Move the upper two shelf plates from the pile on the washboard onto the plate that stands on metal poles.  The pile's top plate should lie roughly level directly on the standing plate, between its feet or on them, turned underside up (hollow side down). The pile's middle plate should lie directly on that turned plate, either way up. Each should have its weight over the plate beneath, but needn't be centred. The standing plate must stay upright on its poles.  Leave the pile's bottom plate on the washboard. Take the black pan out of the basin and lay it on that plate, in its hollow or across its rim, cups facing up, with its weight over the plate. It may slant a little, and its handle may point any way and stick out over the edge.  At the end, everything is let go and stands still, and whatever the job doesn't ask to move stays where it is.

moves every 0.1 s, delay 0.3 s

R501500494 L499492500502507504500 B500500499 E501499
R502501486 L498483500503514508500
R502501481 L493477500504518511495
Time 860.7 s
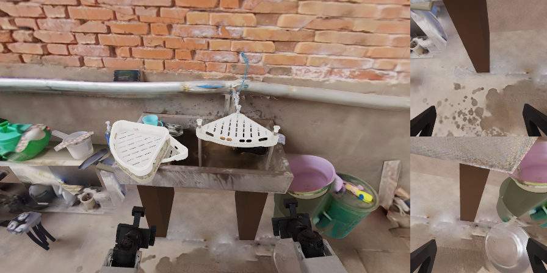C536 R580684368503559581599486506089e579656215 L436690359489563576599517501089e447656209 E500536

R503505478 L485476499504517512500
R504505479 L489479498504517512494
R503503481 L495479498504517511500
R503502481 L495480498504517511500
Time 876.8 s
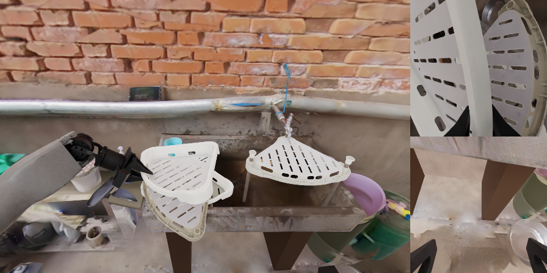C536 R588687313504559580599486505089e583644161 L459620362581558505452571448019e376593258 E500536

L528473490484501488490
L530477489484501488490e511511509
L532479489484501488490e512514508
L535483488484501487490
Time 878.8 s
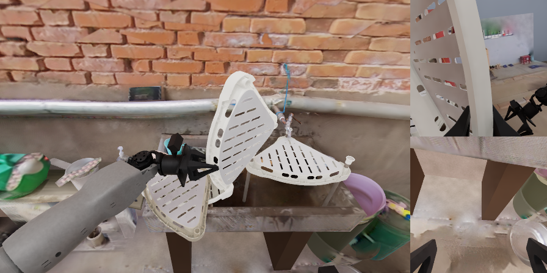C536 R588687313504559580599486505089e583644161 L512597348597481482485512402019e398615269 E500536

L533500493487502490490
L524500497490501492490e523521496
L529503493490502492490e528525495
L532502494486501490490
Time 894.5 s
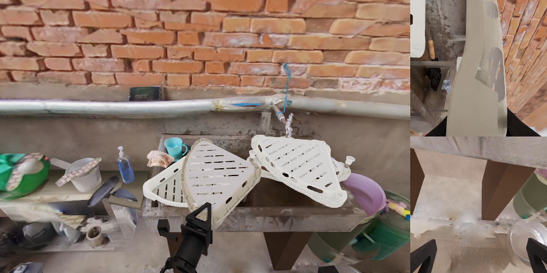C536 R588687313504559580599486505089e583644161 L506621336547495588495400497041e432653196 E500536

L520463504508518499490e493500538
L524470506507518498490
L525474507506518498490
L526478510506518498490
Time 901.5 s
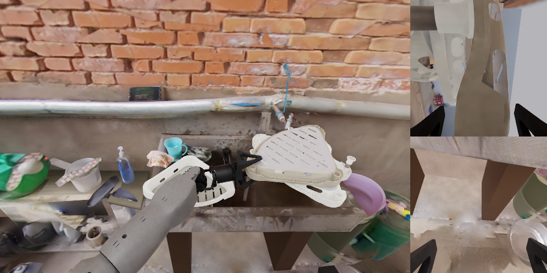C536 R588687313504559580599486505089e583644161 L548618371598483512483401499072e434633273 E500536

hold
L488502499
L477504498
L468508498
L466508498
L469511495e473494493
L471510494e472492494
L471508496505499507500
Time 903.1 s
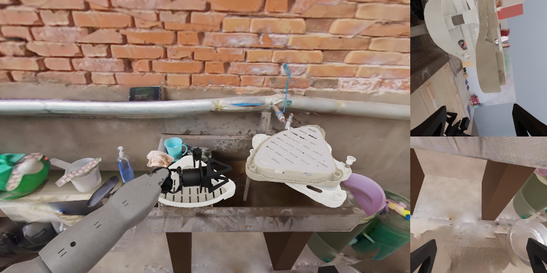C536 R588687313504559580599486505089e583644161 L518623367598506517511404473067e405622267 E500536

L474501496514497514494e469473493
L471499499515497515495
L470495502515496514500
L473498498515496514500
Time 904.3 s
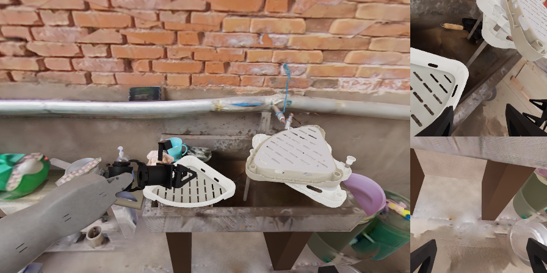C536 R588687313504559580599486505089e583644161 L488622365578541547562457435052e377600254 E500536

L479501497510497511494
L484501497508498509500
L491503498505498505500
L492502498504498504500
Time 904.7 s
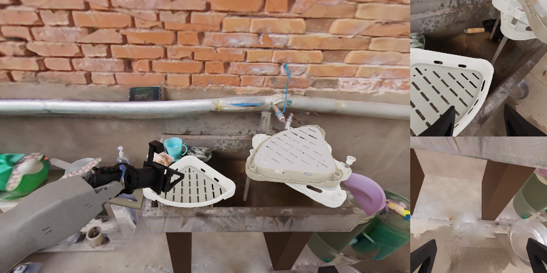C536 R588687313504559580599486505089e583644161 L478621364568545558571481432047e372595249 E500536

L492503498504499505500
L492503497504499505500
L491503498504498505500
L492502498504499504500
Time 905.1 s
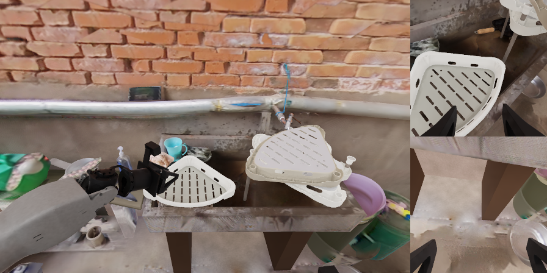C536 R588687313504559580599486505089e583644161 L475621363563546563573492432046e370592246 E500536

L492503497504499504500
L493503498502499503500
L497504498
L500503499
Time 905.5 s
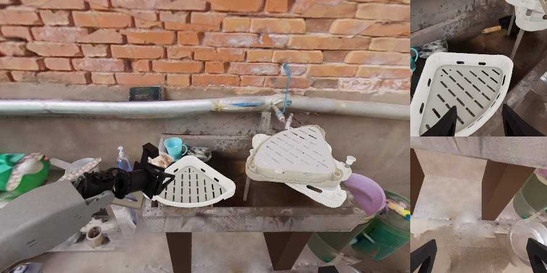C536 R588687313504559580599486505089e583644161 L472620363560545566574499433046e369591245 E500536

L501503499
L501503499
L500503499
L500503499
L500502499
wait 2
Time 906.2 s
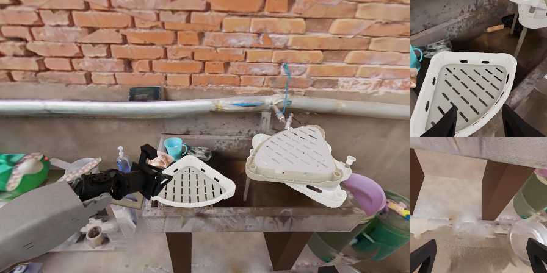C536 R588687313504559580599486505089e583644161 L471621363559546567575500434046e368590244 E500536

hold
B506502495
B510503491
B515504488
B518504486
B519504486
B520504486
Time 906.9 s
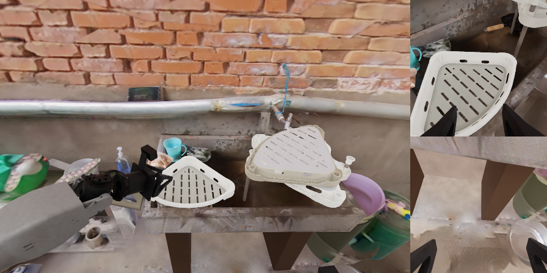C536 R585685312505559580599486504089e578642160 L469619363560546566574500433046e364588246 E500536

B520504487
B520504486
B520504486
B520504486
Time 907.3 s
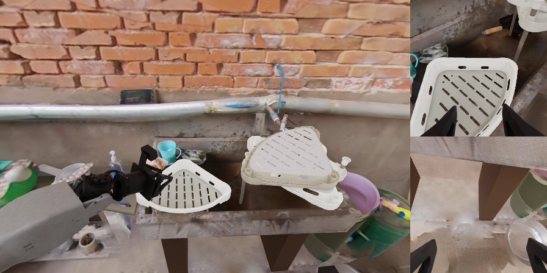C536 R588682312505559580599486505089e581639160 L471617363559546566574500433046e367586246 E500536

B519505486
B519505486
B519505486
B519504486
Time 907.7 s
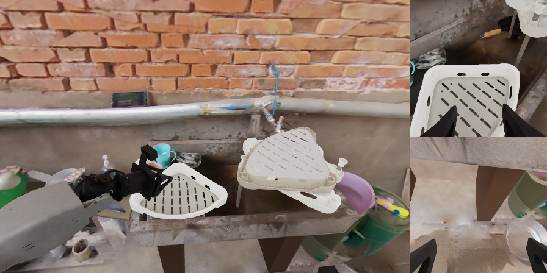C536 R592686315504559580599486505089e586643163 L475621366559546566575500433046e372590248 E500536

B520504486
B520504486
B520504486
B520504486
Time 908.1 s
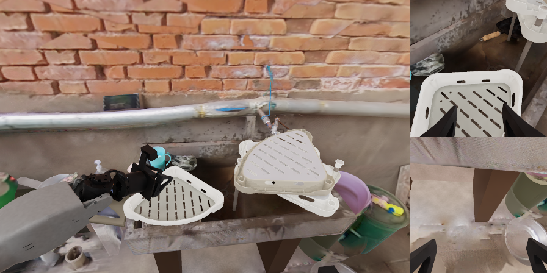C536 R588684311505559580599486504089e580641159 L471619363560546566574500433046e366588246 E500536

B519504486
B519504486
B519504486
B520504486
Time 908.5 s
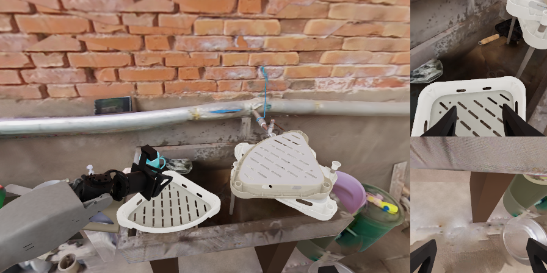C535 R587683315504559580599486505089e581640163 L470618366559546566574500433046e367587248 E500536

B520503487
B520503487
B520503486
B520503486
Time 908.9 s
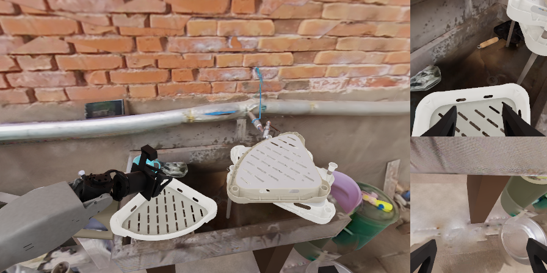C536 R589682320505559580599486504089e582639168 L472617371560546566574500433046e368586254 E500536

B520503486
B520502486
B520502486
B520502486
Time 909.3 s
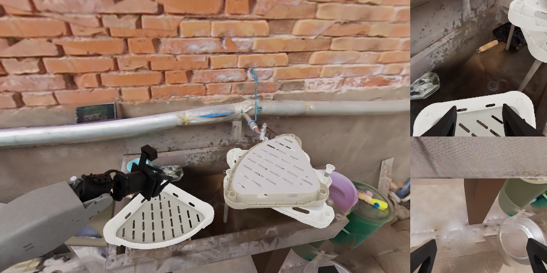C535 R588679319504559580599486505089e582636167 L470614369559546566575500433046e367583251 E500536

B520502486
B520502486
B520502486
B520502486
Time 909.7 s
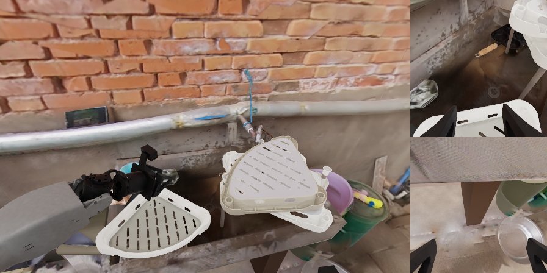C535 R589683315505559580599486504089e581640163 L472618366560546566574500433046e368587249 E500536

B520502486
B520502486
B520502486
B520502486
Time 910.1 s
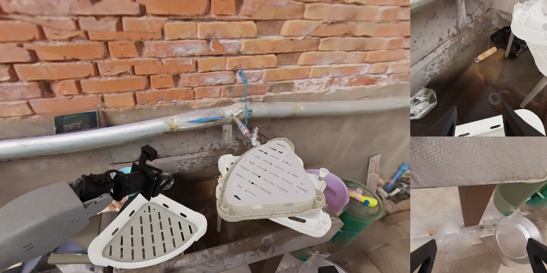C536 R588691311505559580599486504089e580648159 L472626363560546565574500432046e367595246 E500536

B520502486
B520503486
B520503486
B520503486
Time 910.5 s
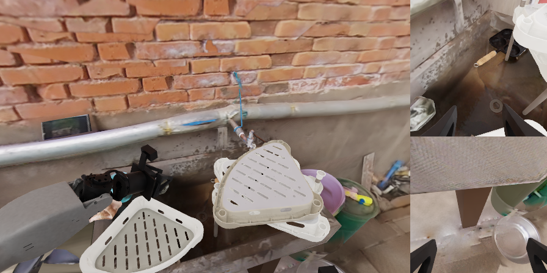C536 R586686312505559580599486504089e578644160 L469621364560546565574500432046e364590247 E500536

B520502487
B515501491
B510500495
B506500498
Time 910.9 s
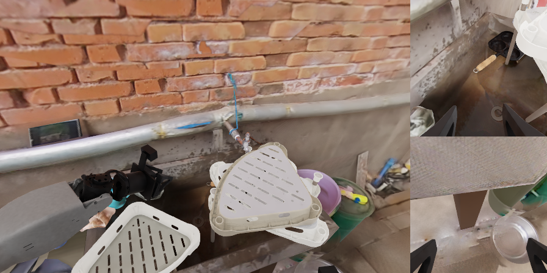C536 R589691316505559580599486504089e582648164 L472626368560546566574500433046e368595249 E500536

hold
hold
hold
hold
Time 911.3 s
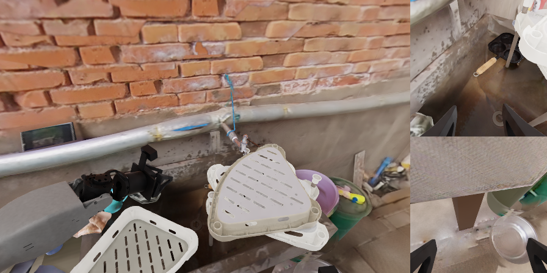C536 R587687312504559580599486505089e581644160 L470621362559546566575500433046e366591244 E500536

Le503509497
Le506519494
L502504498e509527492
L505512494e512531491
L502508496e515535489
L498500501e517538487
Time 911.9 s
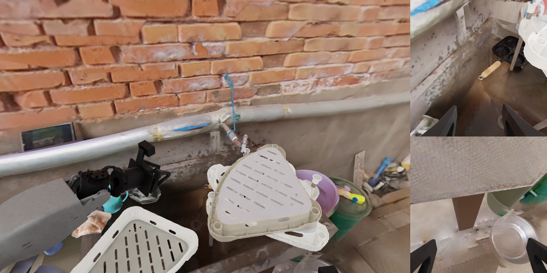C536 R587687312504559580599486505089e581644160 L469619363558545567575502434046e368595243 E500536

L496498502e520539487
L498502499e522541486
L497504498e524542485
L495502500e527542485
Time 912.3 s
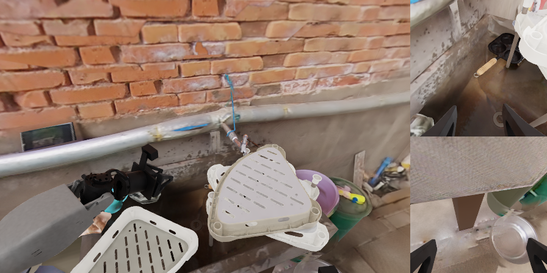C536 R587687312504559580599486505089e581644160 L470620363559546566574501433046e374607239 E500536

L493499502e529541486
L494500501e531540487
L495502500e532539488
L495502500e534538489
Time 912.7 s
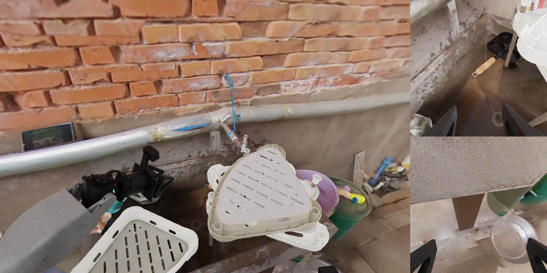C536 R587687312504559580599486505089e581644160 L471621362559546566574501433046e382619237 E500536

L495501500e536536490
L495500501e538535491
L496502500e539534492
L496501500e541532493
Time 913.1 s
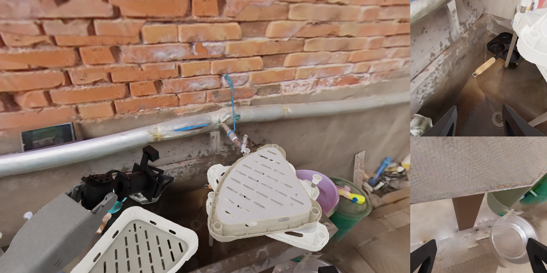C536 R587687312504559580599486505089e581644160 L470621362559546566574501433046e390629234 E500536

L496502500e542530494
L497501500
L497501500
L495501500
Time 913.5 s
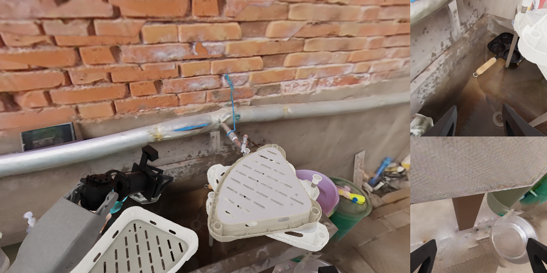C536 R587687312504559580599486505089e581644160 L470621362559546566574501433046e400637233 E500536

L494500501
L498500501
hold
L508511507500503501500
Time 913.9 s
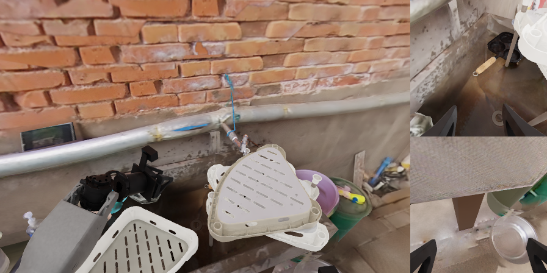C536 R587687312504559580599486505089e581644160 L469621362558546567575501434046e405640232 E500536

L514520516499506502500
L518527521498508503500
L508508518501504502500e492489520
L505506519502504502500e492488521
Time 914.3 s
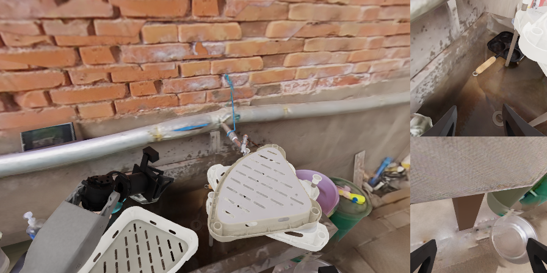C536 R587687312504559580599486505089e581644160 L474628363561548562571499430046e406640234 E500536

L510513520501506503500
L514522525499507504500
L510511517500504502500
L511508518501505501500
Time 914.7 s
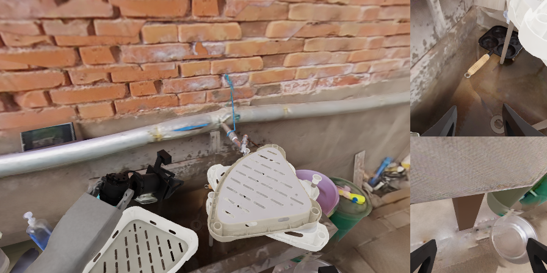C536 R587687312504559580599486505089e581644160 L478635370565551557565501424046e405638241 E500536

L514512520501506502500
L517522525499507503500
L512508518500505501500e505492522
L512507518501505501500e506491523
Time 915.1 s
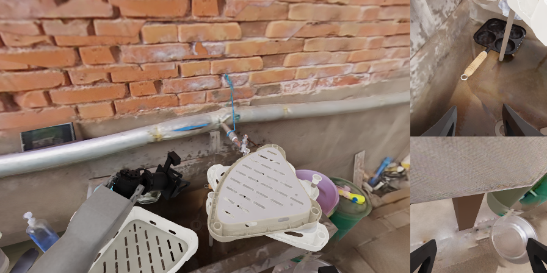C536 R587687312504559580599486505089e581644160 L485645376568554549558501418046e407635250 E500536

L514512520501506502500
L514520527500507503500
L512510518500505502500
L515508517500505501500
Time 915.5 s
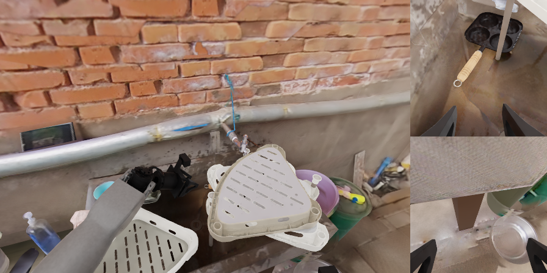C536 R587687312504559580599486505089e581644160 L490651381571556544552502414046e410633258 E500536

L517511520500506502500
L517521526500507503500
L515508518500505501500
L516507517500505501500
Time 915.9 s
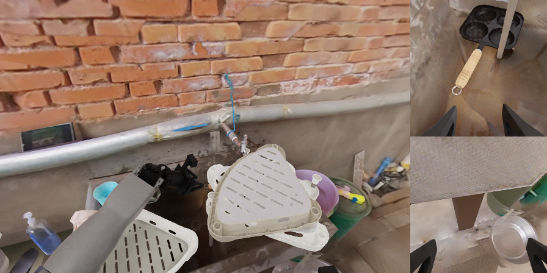C536 R587687312504559580599486505089e581644160 L496660389572559535543501410046e417631267 E500536

L517513519500507502500
L514520525500506503500
L515509517500505501500
L515505514500504501500
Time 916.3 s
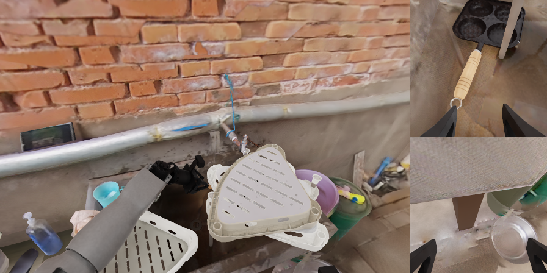C536 R587687312504559580599486505089e581644160 L501666394574561529536501407046e424628275 E500536

L512505513500504501500
L508508514500503502500
L509505511500504501500
L509503509501503500500
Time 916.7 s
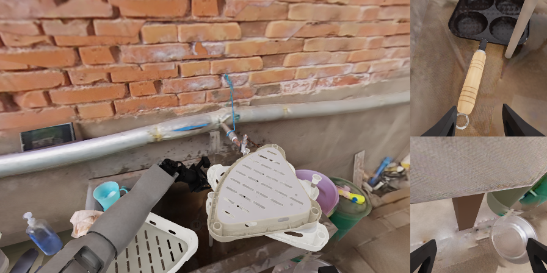C536 R587687312504559580599486505089e581644160 L506672399574563524531501405046e432625283 E500536

L507501508501502500500
L504501507500502501500
L504502506
L505500507501502501500
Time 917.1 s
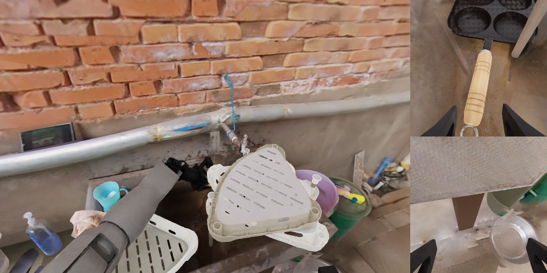C536 R587687312504559580599486505089e581644160 L509675402575563521527500404046e439622287 E500536

L506501506
L504499505
L502497503
L500497502
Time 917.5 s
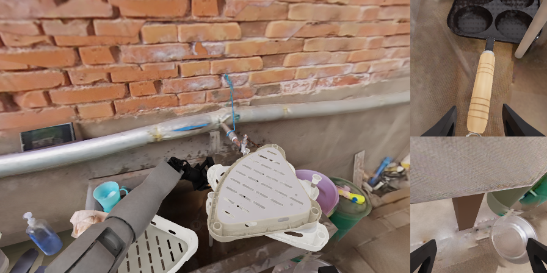C536 R587687312504559580599486505089e581644160 L510677403574564520525501403046e441621289 E500536

L499497502
L499497502
L500497502
L500497502
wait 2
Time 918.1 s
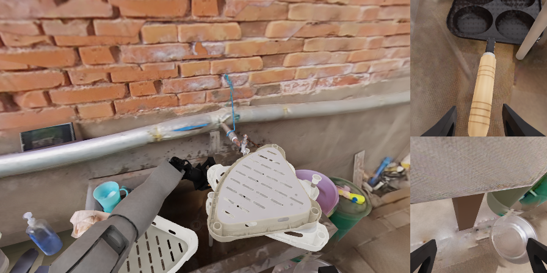C536 R587687312504559580599486505089e581644160 L511677404574564520525501403046e443620290 E500536

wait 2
L509505500499504500500
L518510500500507500500
L526511501500507500500
L531509500500508499500
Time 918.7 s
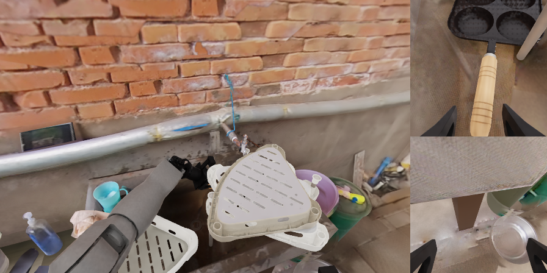C536 R587687312504559580599486505089e581644160 L511677404575564518523500403046e445619291 E500536

L529508501500508500500
L523507503500506500500
L518503503500504500500
L515503502
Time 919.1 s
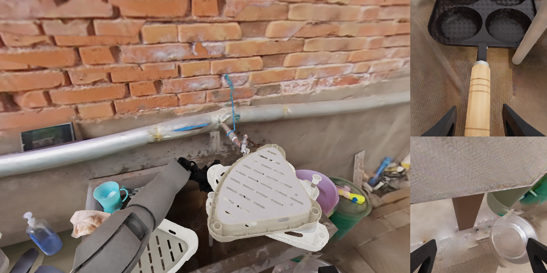C536 R587687312504559580599486505089e581644160 L520683403576564510512500401046e458613297 E500536

L513504502
L512504501
L508504501
R501503499 L503508499
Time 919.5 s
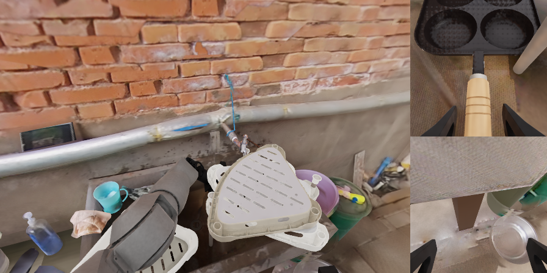C536 R587686312504559580599486505089e581644160 L525684404576564507509501400046e473605302 E500536

L502509500
L504510501
L504510500
L504508500
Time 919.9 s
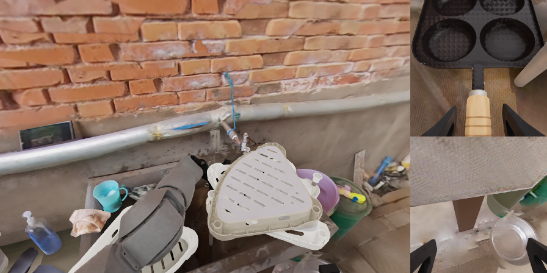C536 R587688316504559580599486505089e581648164 L528687409576564507508501400046e476607307 E500536

L504505499500500500460
L503504499500500500460
L502503499500499500467
L499504499500499500480
